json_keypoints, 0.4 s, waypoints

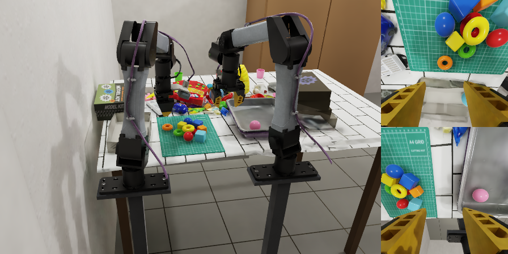R 286 -111 119, 6 2 -100, 2 -100 -2, 58. L 335 118 87, -1 -1 -100, -100 -10 1, 63. Camera -756 165 603, 87 -12 -48, -13 -99 0
{"right": {"points": [279.2, -113.3, 238.5, 285.2, -72.1, 119.3, 286.8, -150.6, 118.1]}, "left": {"points": [336.1, 118.8, 206.7, 294.2, 114.1, 87.1, 376.3, 122.2, 86.4]}}

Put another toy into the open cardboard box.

{"right": {"points": [278.9, -113.4, 238.1, 284.8, -72.3, 118.9, 286.4, -150.6, 117.7]}, "left": {"points": [338.3, 105.5, 147.6, 298.5, 101.6, 27.1, 381.3, 109.0, 28.2]}}
